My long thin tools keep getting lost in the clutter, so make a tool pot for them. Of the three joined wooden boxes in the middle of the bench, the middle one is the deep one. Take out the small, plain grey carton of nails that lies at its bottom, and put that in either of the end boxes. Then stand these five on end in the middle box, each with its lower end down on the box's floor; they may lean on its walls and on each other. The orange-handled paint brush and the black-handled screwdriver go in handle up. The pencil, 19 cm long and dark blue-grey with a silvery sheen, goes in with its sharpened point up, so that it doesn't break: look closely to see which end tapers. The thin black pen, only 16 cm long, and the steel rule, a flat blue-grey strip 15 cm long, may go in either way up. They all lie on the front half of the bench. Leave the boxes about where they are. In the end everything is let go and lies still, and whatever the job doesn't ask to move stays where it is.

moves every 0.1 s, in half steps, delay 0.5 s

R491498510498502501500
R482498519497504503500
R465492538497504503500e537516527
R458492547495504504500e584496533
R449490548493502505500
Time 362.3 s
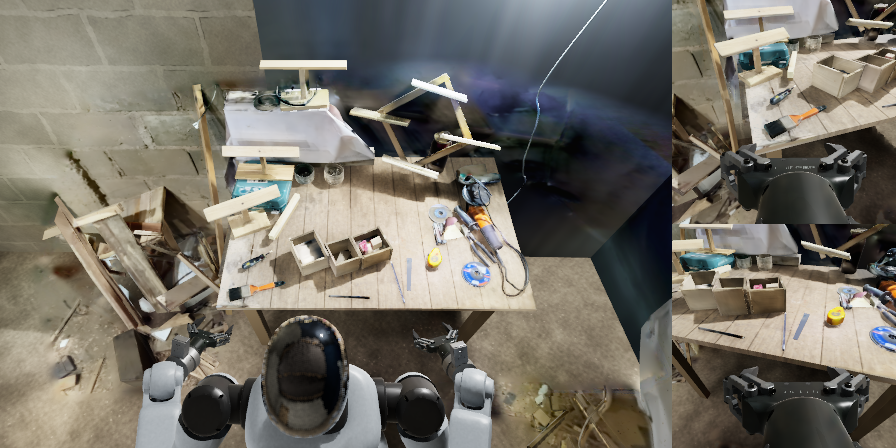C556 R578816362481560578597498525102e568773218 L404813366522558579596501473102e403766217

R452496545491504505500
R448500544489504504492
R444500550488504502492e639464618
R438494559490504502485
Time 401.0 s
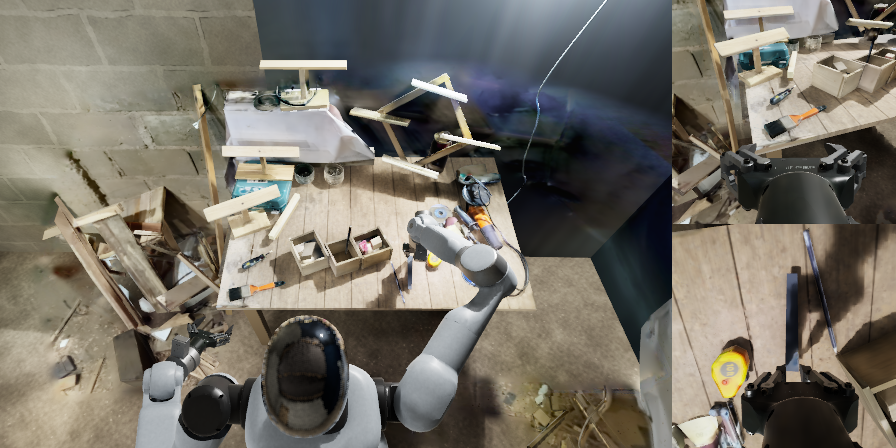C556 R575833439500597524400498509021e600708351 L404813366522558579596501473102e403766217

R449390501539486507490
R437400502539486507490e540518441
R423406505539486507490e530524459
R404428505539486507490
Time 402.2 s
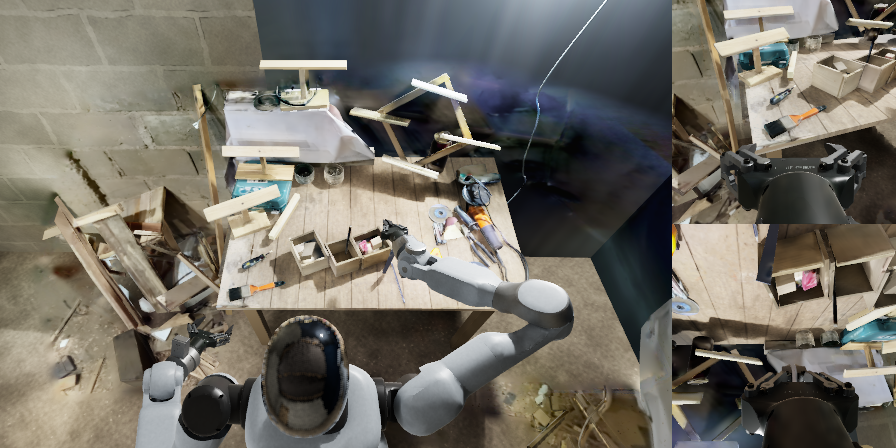C556 R537778445477543587403494478006e618703329 L404813366522558579596501473102e403766217

hold
hold
hold
R505506492499500504500
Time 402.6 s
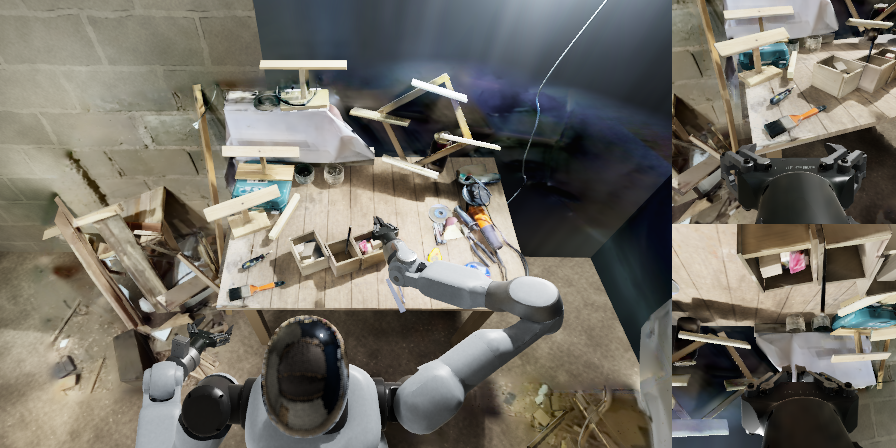C556 R531777445475537590403495475006e617707333 L404813366522558579596501473102e403766217

R511514483498500511500
R522536456491498522500
R532552435486496533500
R544566422483496540500
R547570417482496543500
R552572415482496543506
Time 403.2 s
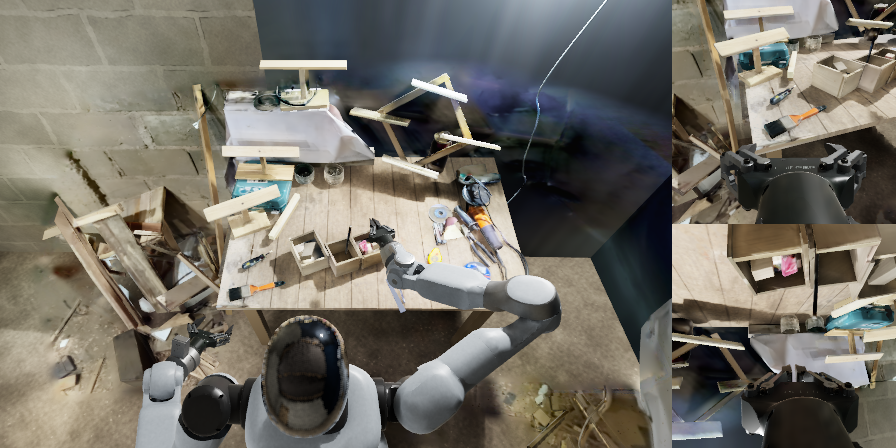C556 R532778444473536589404491475006e619709330 L404813366522558579596501473102e403766217

R550572416482496543506e528548396
R555574418481498541508e518540410
R555574418483498542505
R555574418483498542507
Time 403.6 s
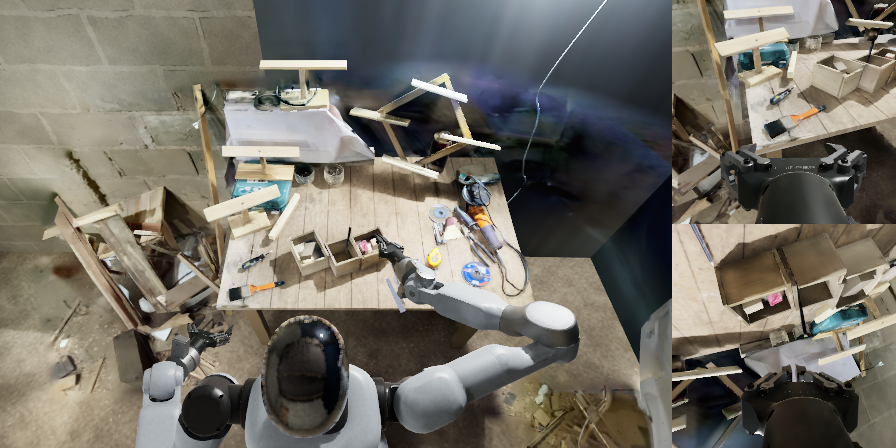C556 R538789429458536584412462472006e627717314 L404813366522558579596501473102e403766217

R557582417480496539505
R554580419480496539505
R556582420481496541500
R552586420480494539500
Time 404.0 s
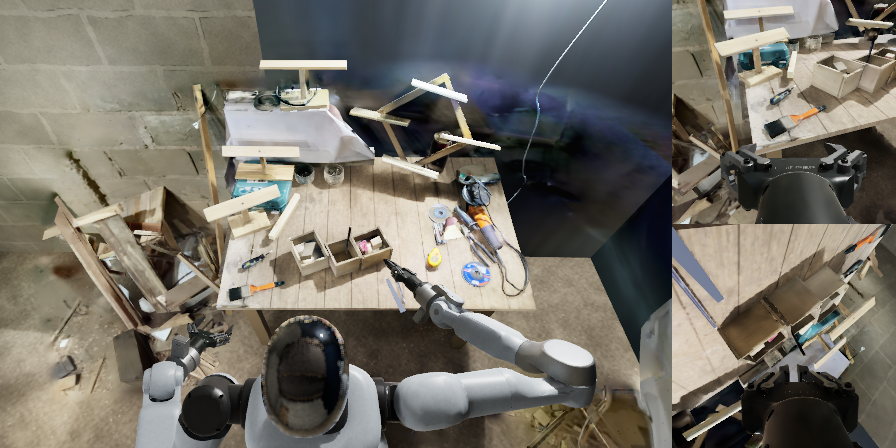C556 R546802412443529577431432474015e632724298 L404813366522558579596501473102e403766217

R552592420479494537500e488546555
R547592425481494537500e482568562
R546594432481494537500
R530588472485494529500
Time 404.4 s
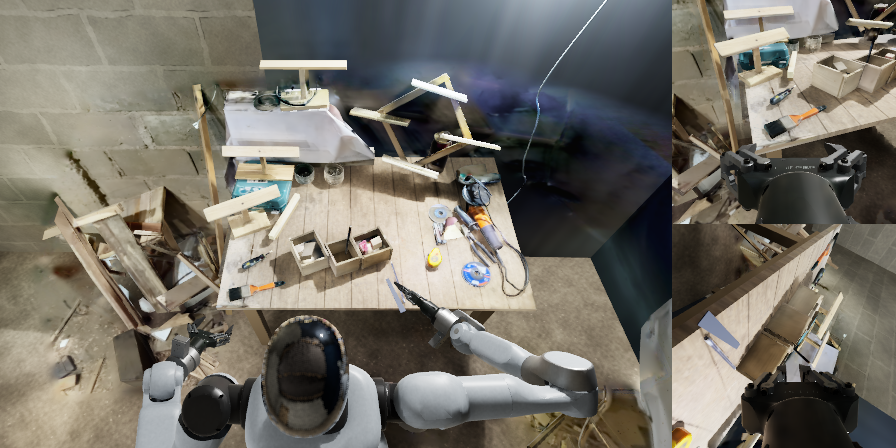C556 R556815395432517572458411482021e632728297 L404813366522558579596501473102e403766217

R518580508488494519500
R507554519494496513500e475570518
R504536511498498507500e487550492
R508516504
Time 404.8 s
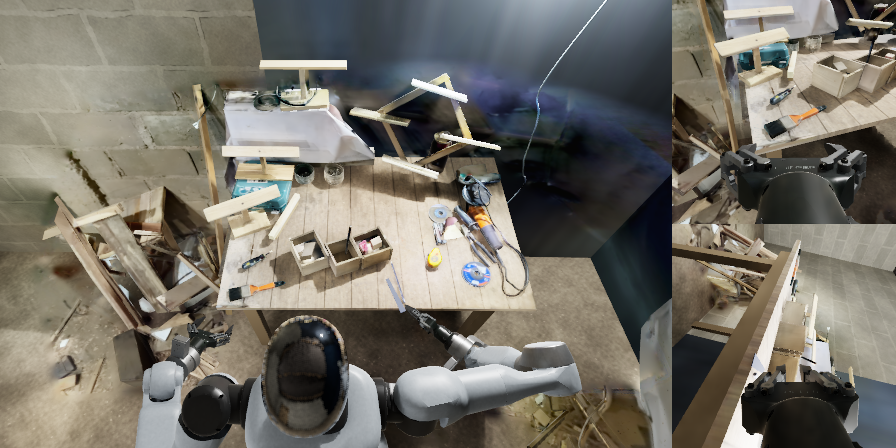C556 R566831380426504567488401493021e628739308 L404813366522558579596501473102e403766217

R501506502
hold
hold
hold
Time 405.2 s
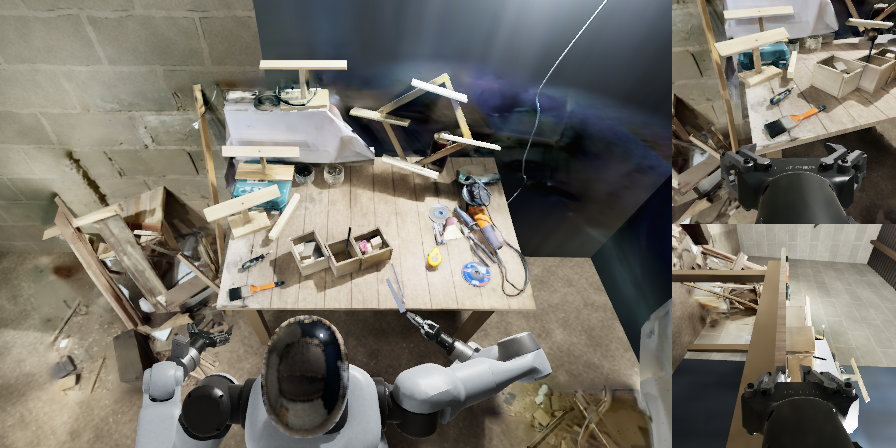C556 R568842382424500565499400499021e623752315 L404813366522558579596501473102e403766217

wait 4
R490500508
R482500515
R479498518
R483498517e503504486
R487498511e506504481
R495498508500502500494
